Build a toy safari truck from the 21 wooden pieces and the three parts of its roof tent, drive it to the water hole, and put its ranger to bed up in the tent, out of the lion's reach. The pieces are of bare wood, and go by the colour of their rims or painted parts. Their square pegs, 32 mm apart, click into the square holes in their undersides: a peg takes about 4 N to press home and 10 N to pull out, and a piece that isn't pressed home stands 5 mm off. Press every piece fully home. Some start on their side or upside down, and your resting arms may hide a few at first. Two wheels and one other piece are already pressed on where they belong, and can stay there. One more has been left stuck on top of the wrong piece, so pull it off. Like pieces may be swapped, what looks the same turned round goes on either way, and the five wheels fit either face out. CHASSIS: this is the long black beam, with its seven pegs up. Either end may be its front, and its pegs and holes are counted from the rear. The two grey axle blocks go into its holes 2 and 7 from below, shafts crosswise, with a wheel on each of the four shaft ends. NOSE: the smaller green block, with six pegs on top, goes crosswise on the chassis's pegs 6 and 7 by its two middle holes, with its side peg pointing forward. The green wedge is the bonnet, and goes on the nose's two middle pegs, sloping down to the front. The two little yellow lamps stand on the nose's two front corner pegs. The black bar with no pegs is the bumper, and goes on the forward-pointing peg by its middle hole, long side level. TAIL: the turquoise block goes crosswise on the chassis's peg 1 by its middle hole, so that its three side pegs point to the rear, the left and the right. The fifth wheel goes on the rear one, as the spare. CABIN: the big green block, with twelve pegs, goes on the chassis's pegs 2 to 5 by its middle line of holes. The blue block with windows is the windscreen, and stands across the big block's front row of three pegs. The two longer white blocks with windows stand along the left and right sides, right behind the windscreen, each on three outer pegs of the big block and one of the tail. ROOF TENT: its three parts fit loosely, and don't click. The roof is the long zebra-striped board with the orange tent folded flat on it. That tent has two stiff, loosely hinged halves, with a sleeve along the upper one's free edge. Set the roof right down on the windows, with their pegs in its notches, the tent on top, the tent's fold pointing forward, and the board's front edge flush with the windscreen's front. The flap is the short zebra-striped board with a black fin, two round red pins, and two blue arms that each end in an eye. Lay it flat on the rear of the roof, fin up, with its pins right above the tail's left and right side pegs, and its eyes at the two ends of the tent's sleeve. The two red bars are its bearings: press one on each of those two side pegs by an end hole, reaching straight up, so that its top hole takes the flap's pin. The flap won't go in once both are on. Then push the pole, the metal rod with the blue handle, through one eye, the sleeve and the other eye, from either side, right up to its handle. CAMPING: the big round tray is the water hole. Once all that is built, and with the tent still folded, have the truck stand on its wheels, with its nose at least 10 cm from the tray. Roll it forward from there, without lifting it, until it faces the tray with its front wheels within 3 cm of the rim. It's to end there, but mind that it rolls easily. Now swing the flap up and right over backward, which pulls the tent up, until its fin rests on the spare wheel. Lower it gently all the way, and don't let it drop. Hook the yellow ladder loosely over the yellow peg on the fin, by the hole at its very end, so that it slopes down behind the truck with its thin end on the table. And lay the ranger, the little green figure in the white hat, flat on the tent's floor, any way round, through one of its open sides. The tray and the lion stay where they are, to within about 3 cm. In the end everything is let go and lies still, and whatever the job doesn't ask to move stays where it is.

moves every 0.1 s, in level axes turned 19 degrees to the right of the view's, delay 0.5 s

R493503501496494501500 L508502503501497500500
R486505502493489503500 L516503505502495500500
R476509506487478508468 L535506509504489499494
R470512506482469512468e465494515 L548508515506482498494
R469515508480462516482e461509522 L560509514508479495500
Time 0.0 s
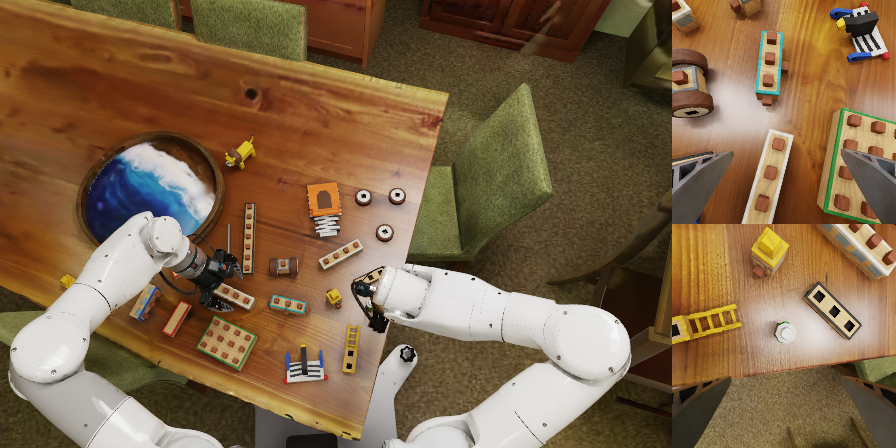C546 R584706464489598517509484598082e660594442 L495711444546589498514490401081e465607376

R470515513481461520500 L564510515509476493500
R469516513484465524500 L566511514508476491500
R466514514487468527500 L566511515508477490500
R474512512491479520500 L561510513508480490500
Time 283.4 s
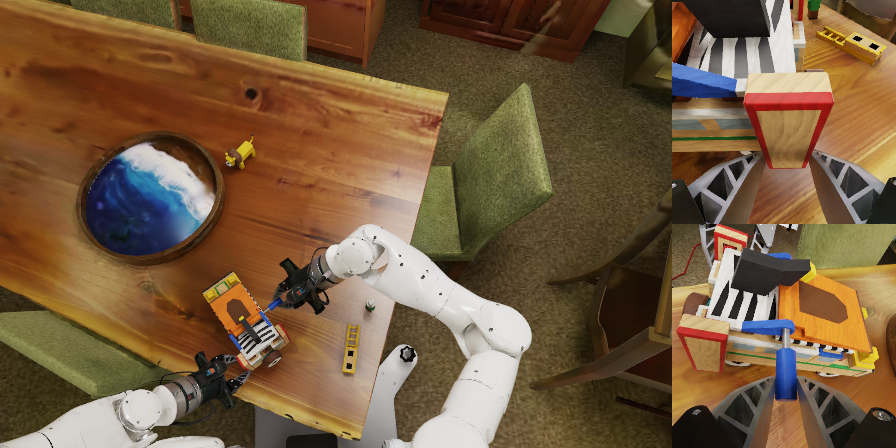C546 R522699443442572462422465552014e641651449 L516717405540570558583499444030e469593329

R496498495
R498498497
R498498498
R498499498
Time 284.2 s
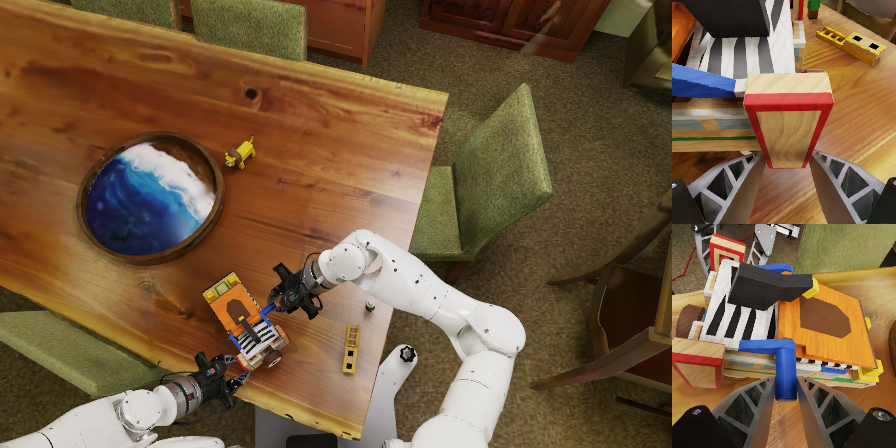C546 R520699439442572462422465552014e639653449 L516717405540570558583499444031e469593329

R499499498
R499500500 L500500500
R500501501 L500500501
R493500505 L493500505
R487500510 L486500510
R480500514 L479500515e498502504
R477500517 L476500517e497503505
R475500518 L474500518
R475500518 L475500518
R476500518 L475500518
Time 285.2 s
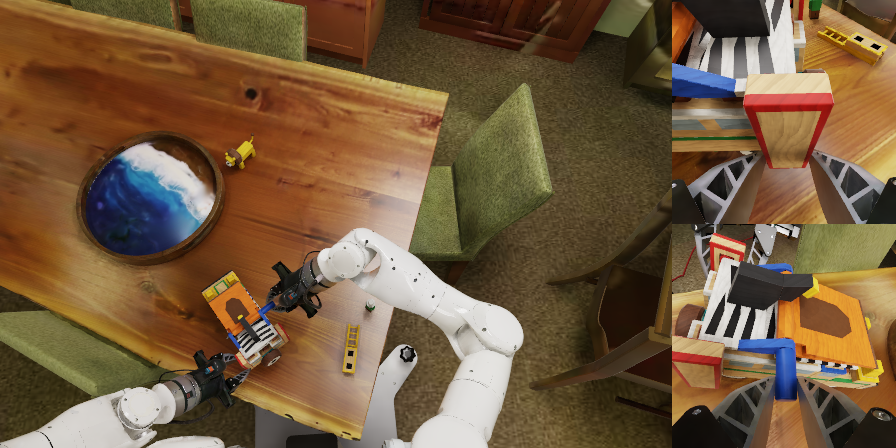C546 R517699441442572462422464552014e636653450 L513717407541570558582499443031e468594329

R476500518 L475500517
R476500518 L475500517
R476500518 L475500518
R476500518 L475500518
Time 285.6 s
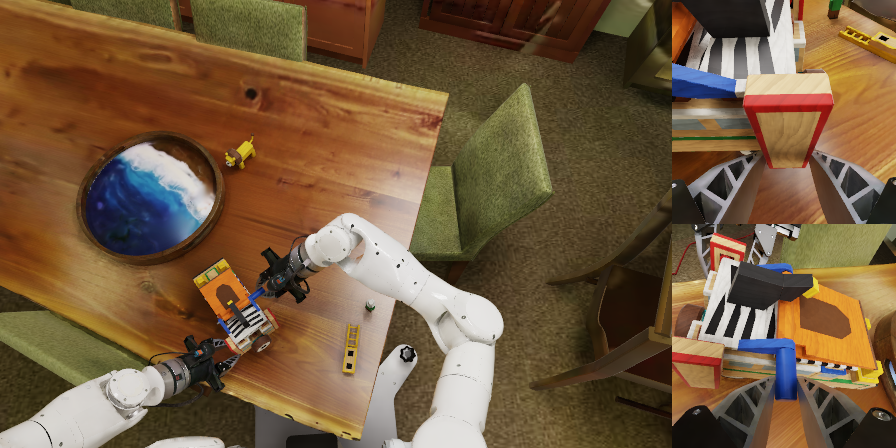C546 R506699449442572461422464551014e623651451 L502717415541571558582499443031e467596330

R476500518 L475500517
R480500515 L479500515
R484500513 L483500512
R492501507 L491500506
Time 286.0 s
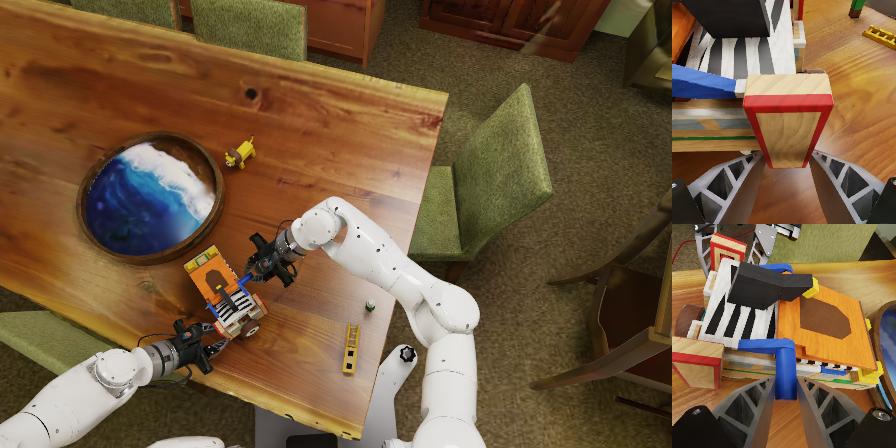C546 R497699455442572461422464551014e612648451 L493717421541571558582499443031e466600330

R498500503 L497500502
hold
hold
hold
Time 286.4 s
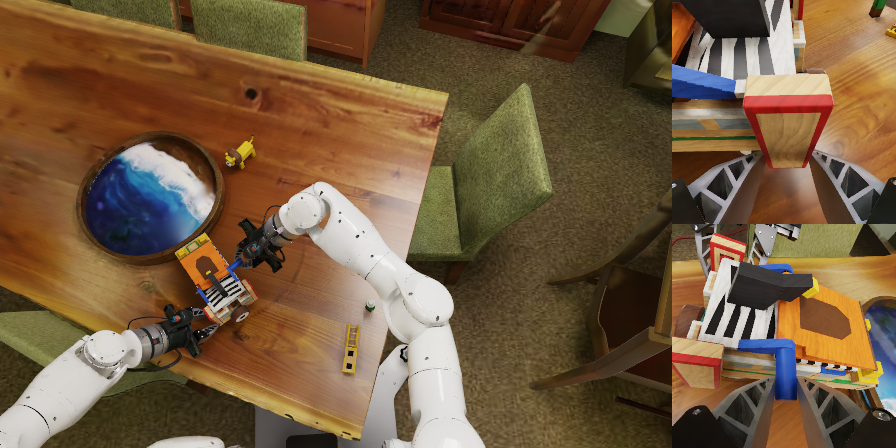C546 R488699461442572461422464551014e601645450 L484717427541571558582499443031e464605330

hold
R500500501 L500499501
R502495500
R503489498
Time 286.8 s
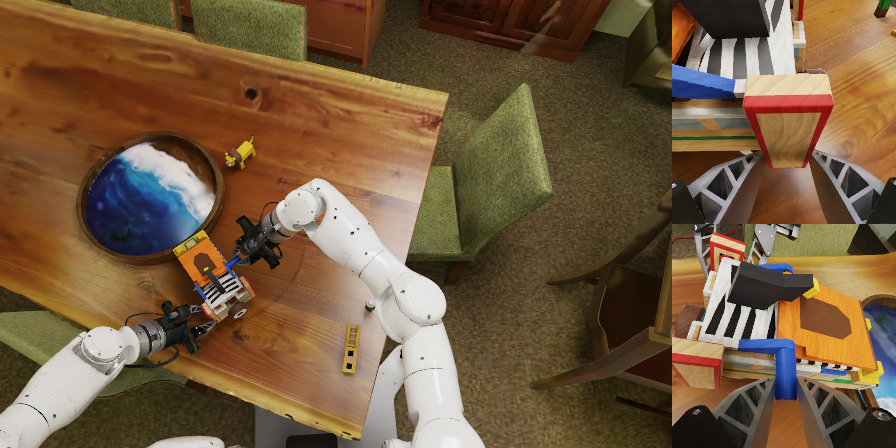C546 R488699461442572461422464552014e599643449 L484717427541571558582499443031e464606330

R503488498
R504488497
R506487496
R507486495
R505491497
R506492496
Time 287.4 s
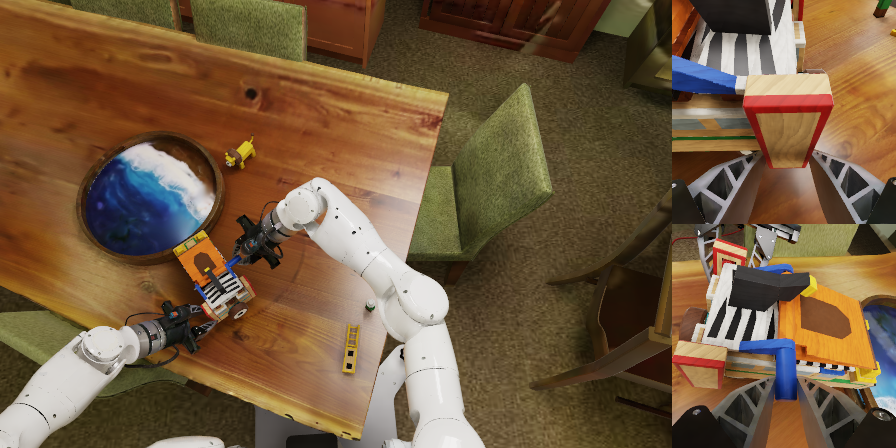C546 R489697461442572462422465552015e601643450 L484717427541571558582499443031e464607330

R509491494
R510491493
R507494495
R508496494
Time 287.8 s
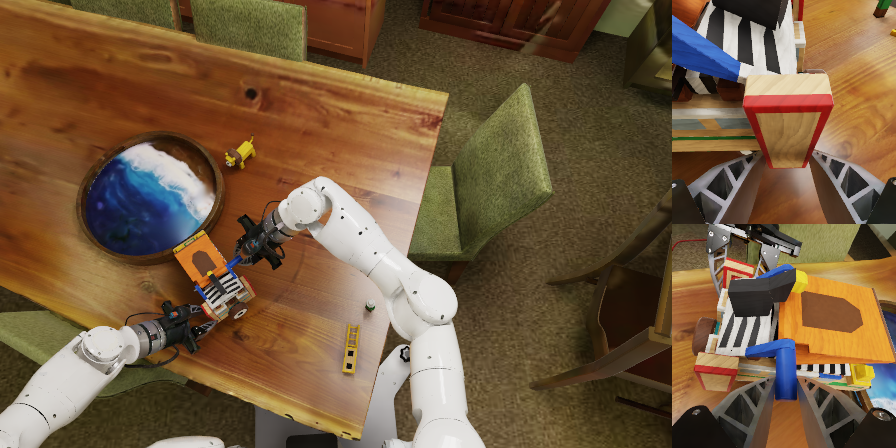C546 R491693459442572462422464551015e604643451 L484717427541571558582499443031e464607330

R510496493
R512496492
R508498494
R508500494
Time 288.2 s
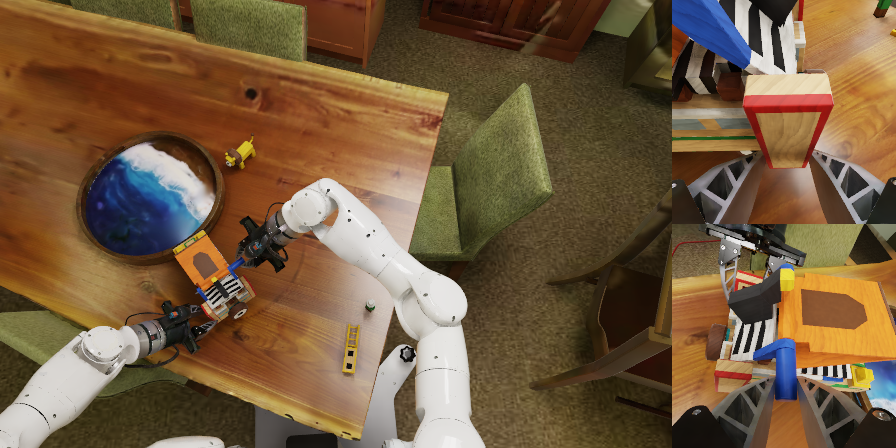C546 R494689457442572462422464552015e609643453 L484717427541571558582499443031e464607330

R511500492
R513501491
R509502494
R509504494
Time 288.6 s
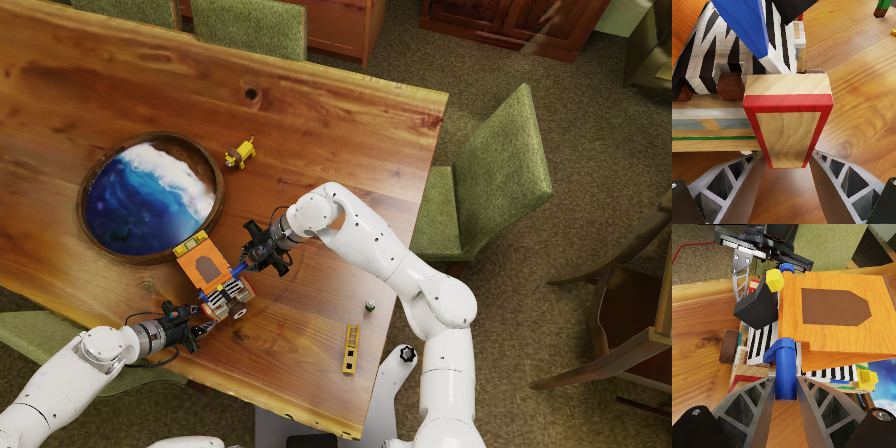C546 R498688455442572462422464551015e614644453 L484717427541571558582499443031e464607330

R511505493
R512506492
R508505495
R507507495
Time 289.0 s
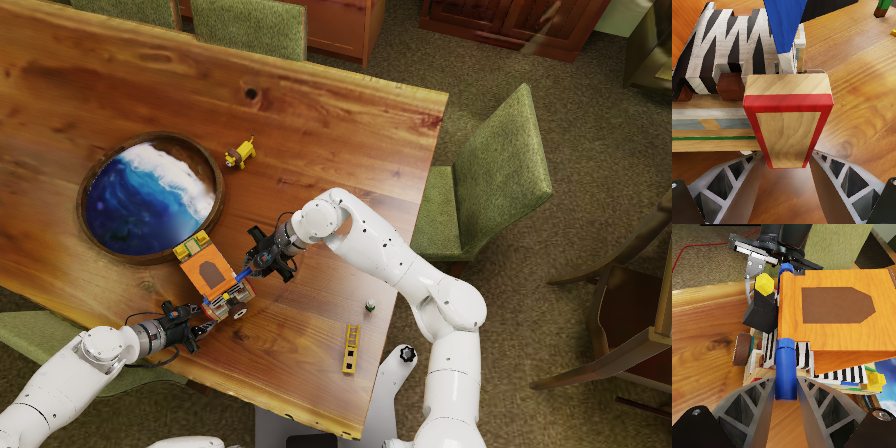C546 R502687452442572462422464551015e618646453 L484717427541571558582499443031e464607330

R509509494
R511511493
R507508496
R505508497
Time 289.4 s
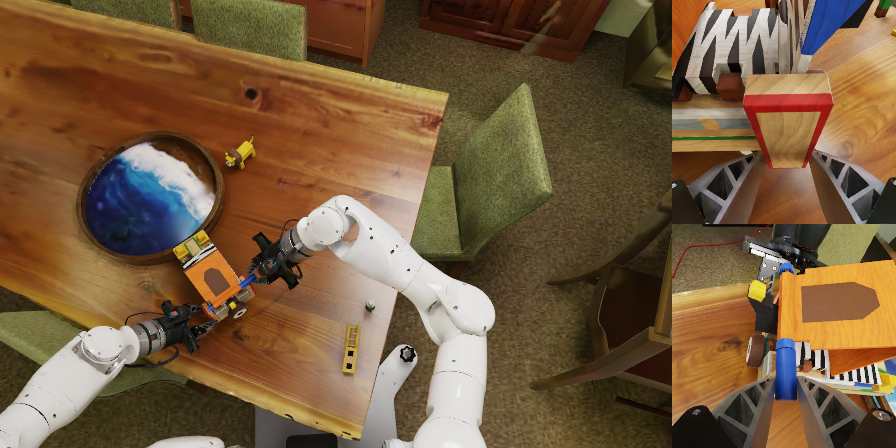C546 R505689449442572461422464551015e623647453 L483717427540571558583499444031e464607330

R505510497
R506512496
R505510497
R503507498
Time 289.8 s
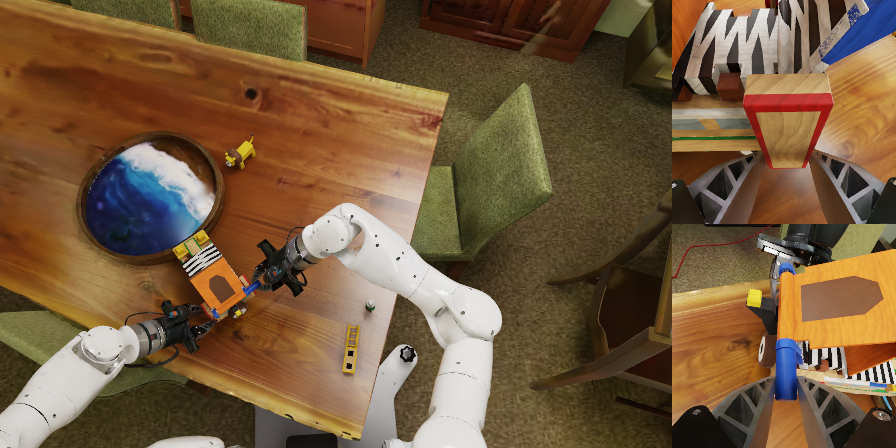C546 R509692447442572461422465551015e626649452 L483717427540571558583499444031e464607330

R501507499
R501507499
R501507499
R501507499
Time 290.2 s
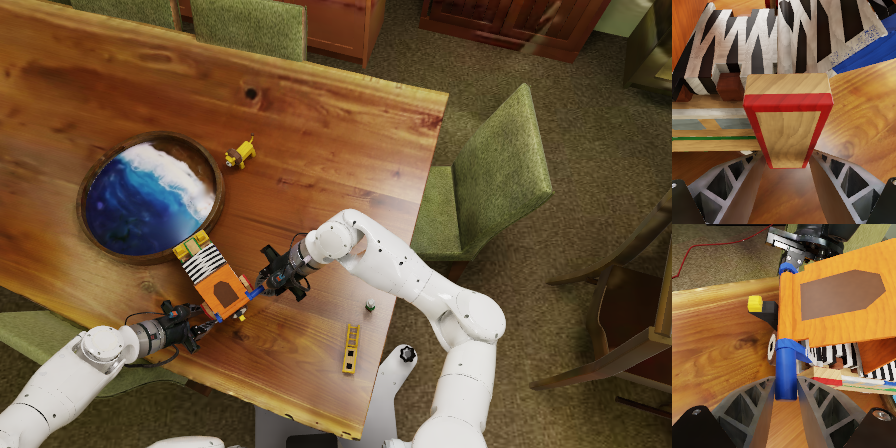C546 R511695446442572461422465551015e629651452 L483717427540571558583499444031e464607330

R500506499
R500505500
R500504500
R500504500
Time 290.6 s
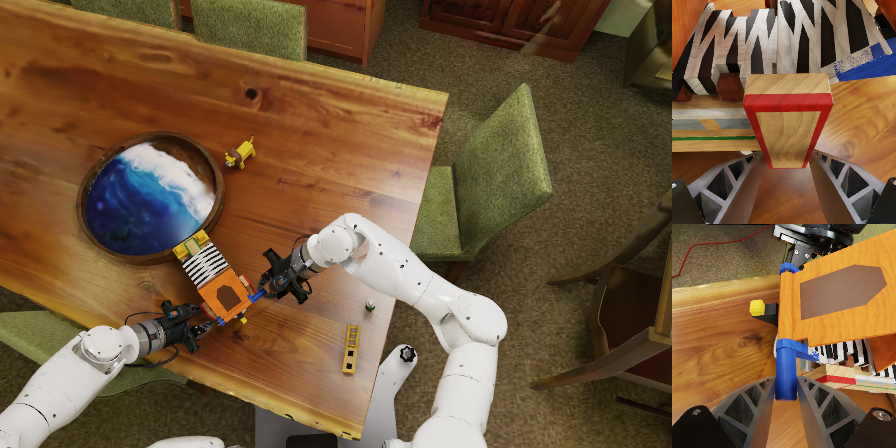C546 R512698445442572461422465551015e630652451 L483717427540571558583499444031e464607330

R499504500
R499503500
R499503500
R499503500
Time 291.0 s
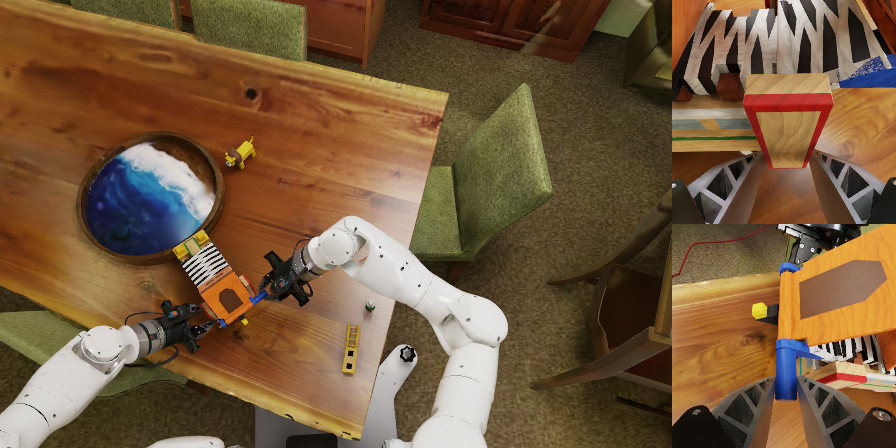C546 R512700445442572461422465551015e630653451 L483717427540571558583499444031e464607330

R499503500
R499502500
R499502500
R499502500
